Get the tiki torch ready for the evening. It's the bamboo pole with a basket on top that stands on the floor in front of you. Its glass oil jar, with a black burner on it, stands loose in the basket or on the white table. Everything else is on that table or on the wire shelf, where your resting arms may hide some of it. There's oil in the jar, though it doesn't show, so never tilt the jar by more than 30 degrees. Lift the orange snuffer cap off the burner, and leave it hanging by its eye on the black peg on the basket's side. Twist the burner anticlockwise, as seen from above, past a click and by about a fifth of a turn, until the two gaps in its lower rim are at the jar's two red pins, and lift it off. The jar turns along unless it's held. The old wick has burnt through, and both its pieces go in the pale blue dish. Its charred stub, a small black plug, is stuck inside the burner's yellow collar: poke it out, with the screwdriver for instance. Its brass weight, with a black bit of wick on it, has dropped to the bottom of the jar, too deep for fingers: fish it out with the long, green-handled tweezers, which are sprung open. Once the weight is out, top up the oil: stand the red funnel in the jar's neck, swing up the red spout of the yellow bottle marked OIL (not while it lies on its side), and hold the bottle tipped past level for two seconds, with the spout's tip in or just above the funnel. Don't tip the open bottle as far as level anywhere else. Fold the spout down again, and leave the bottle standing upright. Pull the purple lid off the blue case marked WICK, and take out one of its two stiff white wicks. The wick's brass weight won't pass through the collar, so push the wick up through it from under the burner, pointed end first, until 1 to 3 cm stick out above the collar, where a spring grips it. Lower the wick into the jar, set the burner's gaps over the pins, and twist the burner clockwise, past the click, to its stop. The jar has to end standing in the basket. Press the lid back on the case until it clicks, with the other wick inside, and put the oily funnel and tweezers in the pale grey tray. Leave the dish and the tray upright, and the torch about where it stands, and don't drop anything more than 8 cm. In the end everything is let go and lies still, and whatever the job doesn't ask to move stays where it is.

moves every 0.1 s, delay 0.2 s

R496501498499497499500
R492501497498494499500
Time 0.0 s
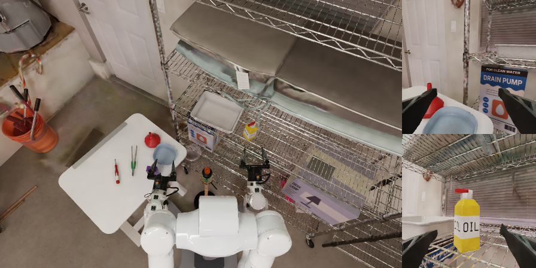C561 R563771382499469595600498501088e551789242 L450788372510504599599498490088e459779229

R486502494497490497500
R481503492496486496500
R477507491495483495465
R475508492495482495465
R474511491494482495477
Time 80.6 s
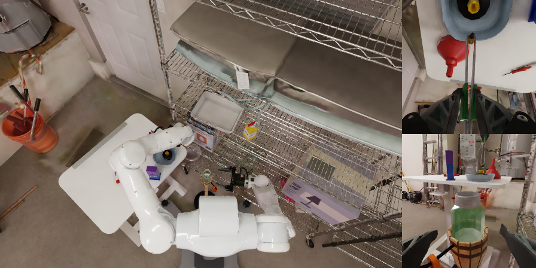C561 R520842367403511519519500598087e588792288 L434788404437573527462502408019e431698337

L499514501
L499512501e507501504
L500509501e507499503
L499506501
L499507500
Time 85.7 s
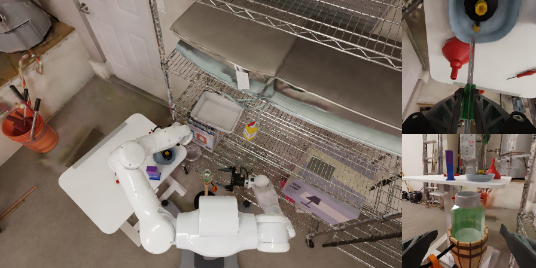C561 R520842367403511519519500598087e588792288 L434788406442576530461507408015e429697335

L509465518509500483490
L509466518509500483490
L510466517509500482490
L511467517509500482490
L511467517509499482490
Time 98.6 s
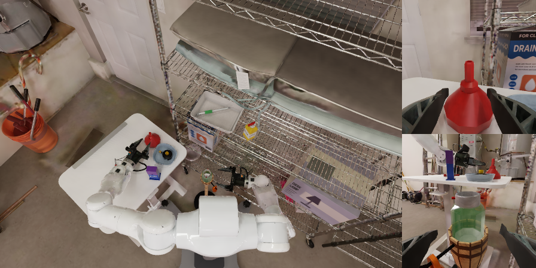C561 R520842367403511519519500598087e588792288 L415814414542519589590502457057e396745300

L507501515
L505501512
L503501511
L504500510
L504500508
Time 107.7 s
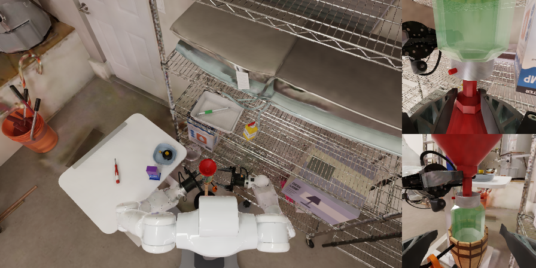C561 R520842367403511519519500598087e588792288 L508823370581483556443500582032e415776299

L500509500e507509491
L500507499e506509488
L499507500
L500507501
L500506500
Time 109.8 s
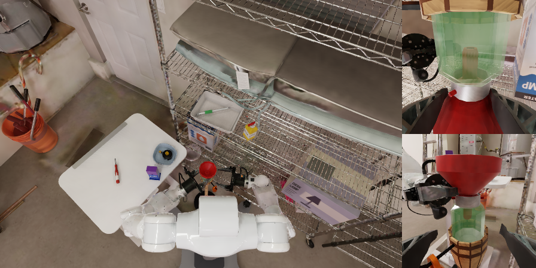C561 R520842367403511519519500598087e588792288 L508829371581483556443500582059e420782295

L500500500500500500509
hold
hold
hold
hold
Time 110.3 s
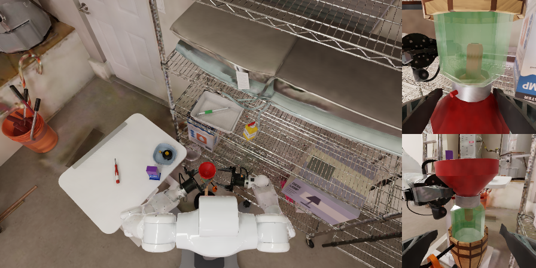C561 R520842367403511519519500598087e588792288 L508829371581483556444501583073e420782295

L499500500500500500514
L500500500500500500514
L500500500500500500508
hold
hold
hold
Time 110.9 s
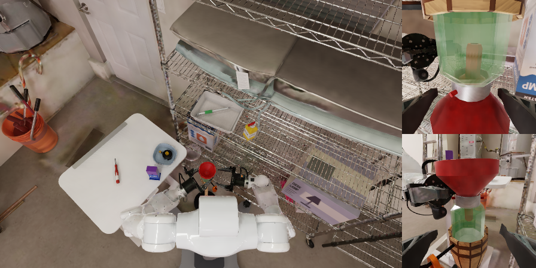C561 R520842367403511519519500598087e589792287 L508829371581483556443501582086e420782294

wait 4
R501492499500501500500 L492502495
R502484499500502499500 L485503489
R504472498500504499486 L476507483
R503465497500505499486 L474507479e491498478
R502467496501504500491 L477507482e494500476
R500466499501504500500 L482505488
R500465501500505499500 L485502492
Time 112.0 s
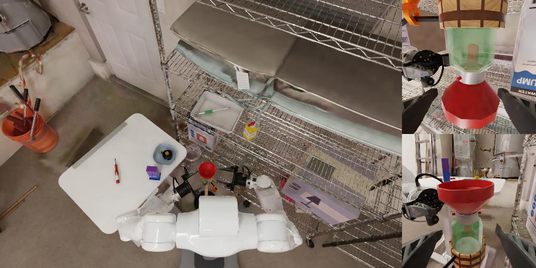C561 R521832366404513525526501597074e595790279 L499831364582483555444500583086e417781289

R499461501500506498500 L487503492
R499475500501503499500 L491502495
R497474501501503499500 L496501499
R497470505500505498500 Le505505489
R495461506501505499500 Le506506487
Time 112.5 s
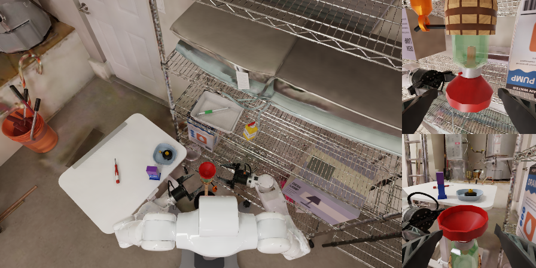C561 R521817367407516533534500594074e600787271 L492832360581483556444500583086e416781283

R496475503
R497476504500503499500
R498471507499505498500
R497461508500505498500 Le507506487
R498476504 Le509507484
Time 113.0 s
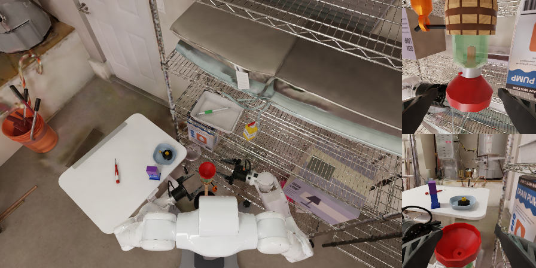C561 R520805369410518540540501591074e601785269 L492832360581483556444501583086e417782281

R501476507501503499500
R505472512499505499500
R505463514500505499500
R512469515500505499500 Le509506488
R519473517501505500500 Le510507486
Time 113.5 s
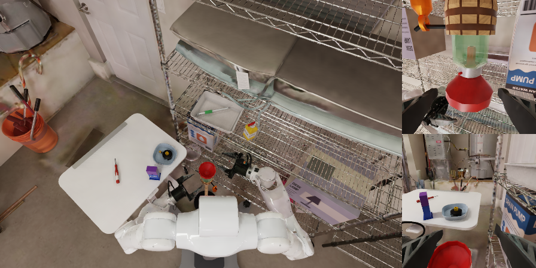C561 R521788374414521547548501587074e602785271 L492832360581483556443501582086e419784278

R522478517500506501500e498501506
R526483514501507502500e498502497
R531486510502508503500
R533490508502508503500 Le509505489
R534492506502509503500 Le511506488
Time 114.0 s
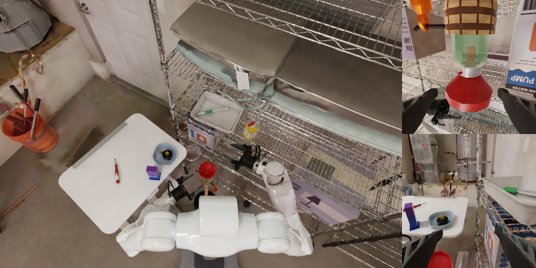C561 R530778381419520555556501583074e603785273 L492832360581483556443501582086e421785275

R536494505503511504500
R536495504503511504500
R535495507503512503500
R534495511504513503500 Le509505491
R529496510504512503500 Le511506490
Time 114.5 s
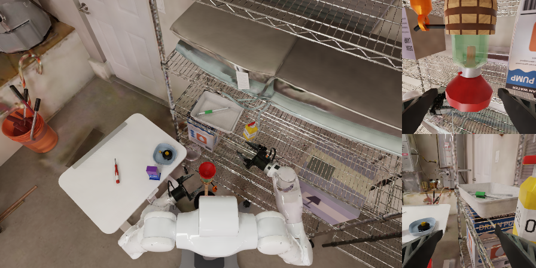C561 R548774384429513569570502572074e601785264 L492832360581483556443501582086e423786273

R523498511503510502500
R518499512502508502500
R515498511502507502500
R512498509501506501500 Le509504492
R509499507501505501500 Le511505491
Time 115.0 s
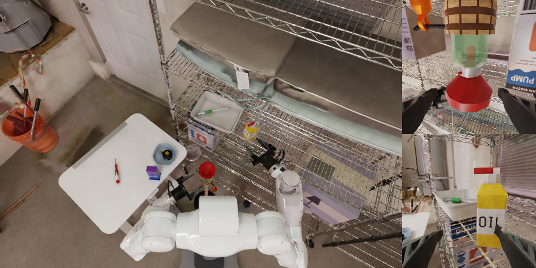C561 R562772390444505582583501556074e596787261 L492832360581483556443501582086e426788271

R506500505501503500500
R506500505501502500500
R506499506501503501500
R506499506501504501500
R505500506501503501500 Le510504493
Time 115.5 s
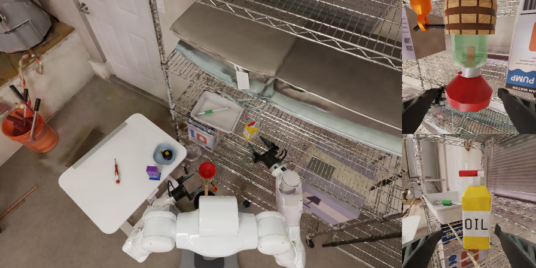C561 R565771393449503586586501551074e594788262 L492832360581483556443501582086e428789269

R504500504 Le511504493
R503500502
hold
hold
hold
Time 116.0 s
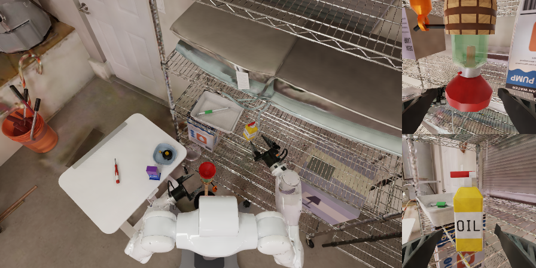C561 R567771395452502588588502548074e593789262 L492832360581483556443501582086e430790268

hold
hold
hold
hold
hold
R497500505
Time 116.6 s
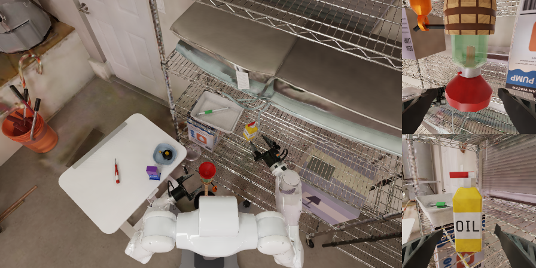C561 R567771395452502588588502548074e593789263 L492832360581483556443500582086e431790268

R494501509500501500500
R490502516
R488502518
R491501514
R493502512
R494502511
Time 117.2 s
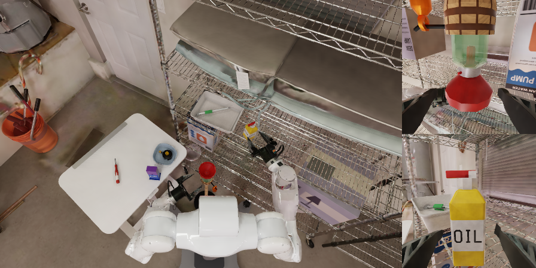C561 R564771400453502588588501547074e593790268 L492832360581483556443501582086e431790268

R494501510
R495501508
R496502507
R498502504
R498501504
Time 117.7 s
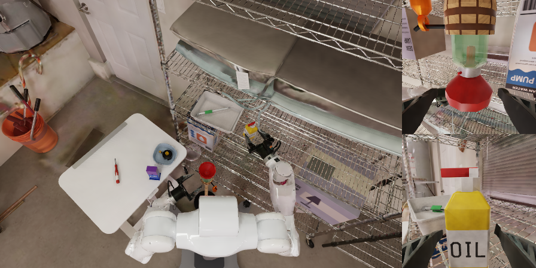C561 R561771406453502588588501547074e592791274 L492832360581483556443501582086e431790268

R496501505
R496502506
R497502504499501500460
R499501502499501500460
R499500500500500500460
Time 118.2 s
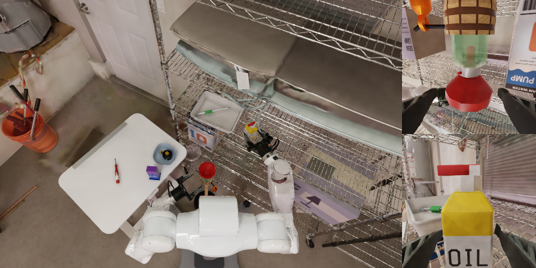C561 R560771408453502588588501547074e592791276 L492832360581483556443501582086e431790268

R499499499501500500460
R499499499501500500460
R499499500500500500460
hold
hold
